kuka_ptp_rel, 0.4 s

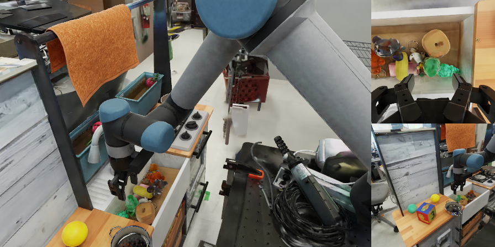R joints -188 -39 97 -148 -90 172, 650 38 34, 0 -1 -100, 0 100 -1, 62. Camera 276 515 664, 30 -78 -56, -93 -36 0

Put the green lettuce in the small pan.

PTP_REL {A1 -0.12, A2 2.08, A3 -0.46, A4 -1.62, A5 0.00, A6 -0.12}
GRIP(62.2)
